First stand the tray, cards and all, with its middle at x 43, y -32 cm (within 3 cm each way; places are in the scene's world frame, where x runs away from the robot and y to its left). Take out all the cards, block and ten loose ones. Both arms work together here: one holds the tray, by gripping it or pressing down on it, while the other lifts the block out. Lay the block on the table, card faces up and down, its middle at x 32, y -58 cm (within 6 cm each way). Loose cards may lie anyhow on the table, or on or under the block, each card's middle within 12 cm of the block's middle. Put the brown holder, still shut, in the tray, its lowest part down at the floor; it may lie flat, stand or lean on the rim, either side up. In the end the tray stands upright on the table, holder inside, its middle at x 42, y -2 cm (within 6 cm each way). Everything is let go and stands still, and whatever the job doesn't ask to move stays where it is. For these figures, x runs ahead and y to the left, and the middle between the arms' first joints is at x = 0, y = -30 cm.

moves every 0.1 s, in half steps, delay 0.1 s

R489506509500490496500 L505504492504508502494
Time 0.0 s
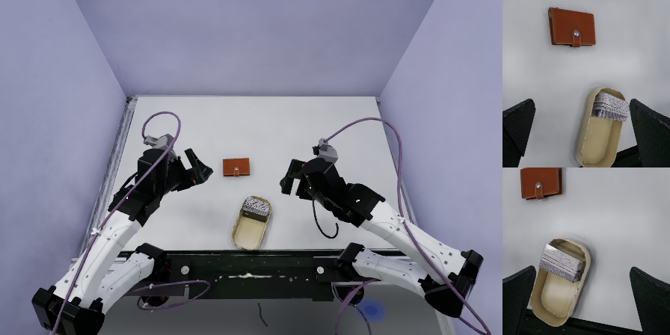C559 R535691349475562574593537501086 L462689357538552576583445496086

R478512521501478492500 L511510485506518506494
R455528545499454482500 L523522464513540513489
R433534567502436476500 L538526447523560518493
R414534582506418474500 L549530431530580522489
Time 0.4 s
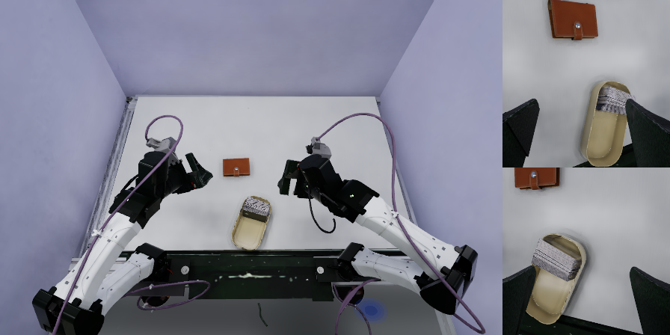C559 R532698352472569566595528512086 L463694353544554572585448487075

R399518587510406479500 L557526426536590525493
R391498594515398485500 L559524426540596525489
R389494598517396485500 L561526426540598525493
R393502597517396483500 L560530424540598525489
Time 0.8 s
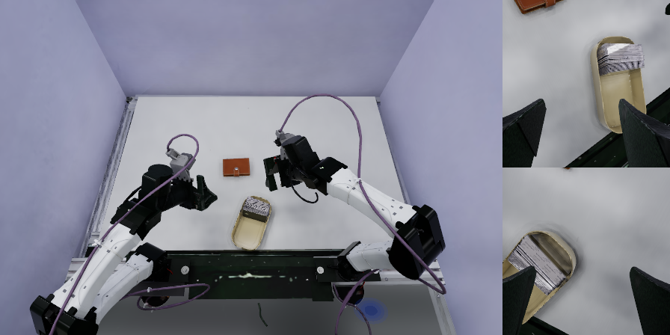C559 R520707364458578547585516549086 L471700341565553555576462447062

R399512591515396481500 L558530424542598525493
R408520586512396479500 L556532422540598523490
R416526578506398474500 L554536422540598523494
R423532573504400472500 L550542421538596525489
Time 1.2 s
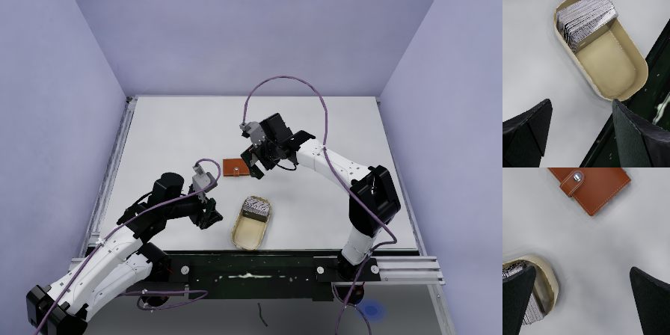C559 R504712379450582527554505584086 L479705329578554530546481413051

R431538563500400470500 L548546419536596525493
R447554542498408472500 L546548421534594525491
R458568525494416471500 L544550423534592525495
R484572497492438477500 L543554437531582520500
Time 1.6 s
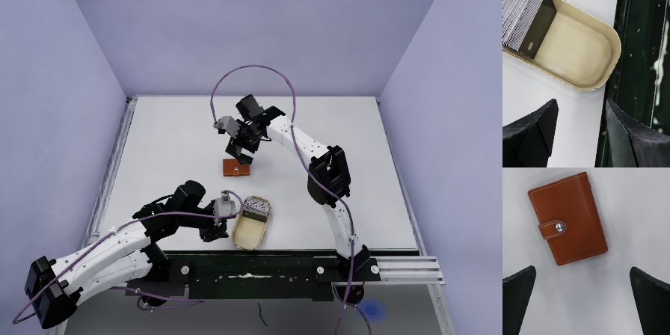C559 R493721394454588510517497599086 L486714316577564501504497400040

R493566481489454483500 L544556451529574514500
R504538466489470491500 L540546477526554508500
R496506478494480500500 L539536493522540500500
R491488487498488504500 L530514504517524493500
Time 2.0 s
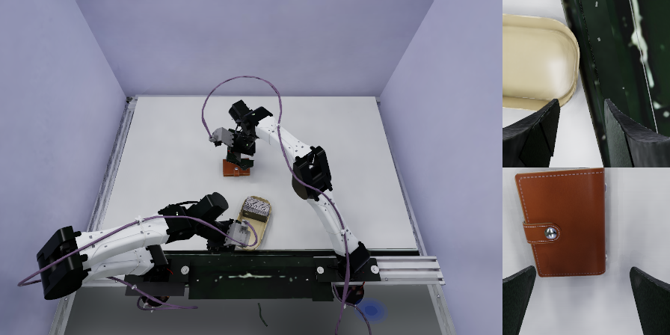C559 R494731393461592499500501600086 L490724308567573484472504404040

R489486489498492506500 L522502508513514491500
R489486489498494506500 L514496505509508493500
R487486489498494506500 L510496503506506494500
R489486491498496504500 L506498500504504496500
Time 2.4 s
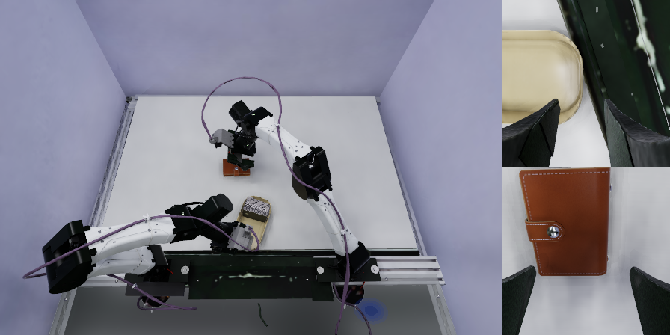C559 R493731393461592498498501600086 L492725309568572484469508405040

R490486493 L506500500504504496500
R494492496 L504500498
R500506496
R504510496
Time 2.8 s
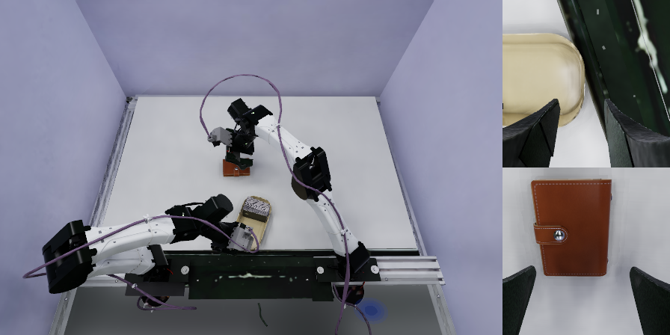C559 R492728392459591498496501600086 L493725309569571484467510406040

R504510500
R504510500
R504510500
R502506502
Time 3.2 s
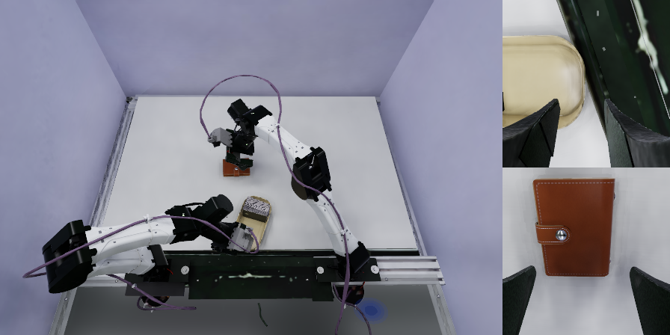C559 R492728392459591497496502600086 L493725309569571484467511406040

R502504502
R502504502
hold
R502498502
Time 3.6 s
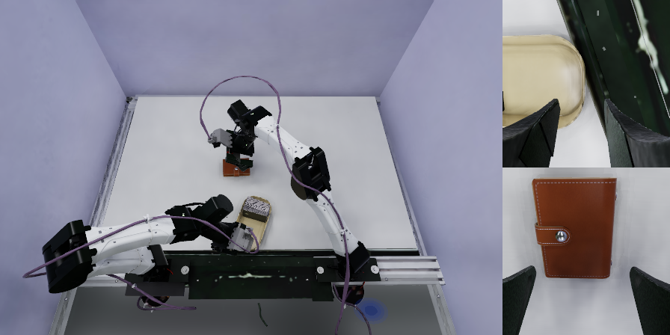C559 R492729391459591496496502600086 L493725309569571484467511406040

R502496502
R502496502
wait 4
R500508496 L510516499498500502492
R501518490502498500500 L518534495498502502492
R501534488 L529554494498502502487
R496530496506498504500 L534568496498500500492
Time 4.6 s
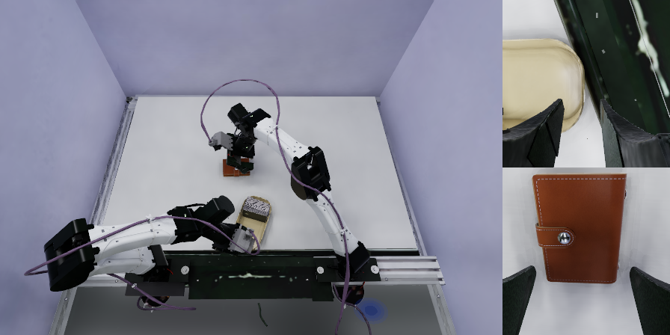C559 R493735389462592493496506600086 L494727309568571483466511407031

R485506511513498511500 L536556501500496498493
R481504515513498511500 L540540507502494494500
R481502515511498509500 L535516511503494492500
R483502513509498509500 L525504510501494492500
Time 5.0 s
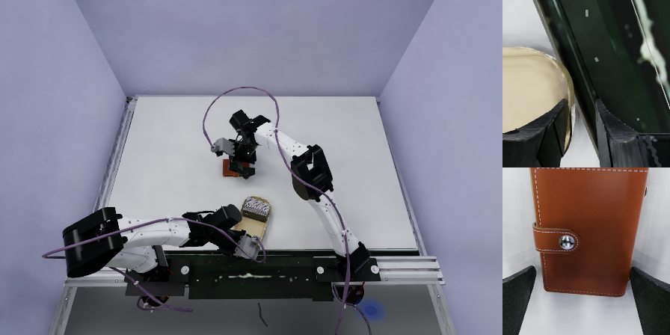C559 R494739388462592494496505600086 L497737307566573482464509407024

R485500507508498507500 L515500509500496494500
R490500503506498504500 L508500507
R490500503504498504500 L504502504
R490500503504498504500 L502504502
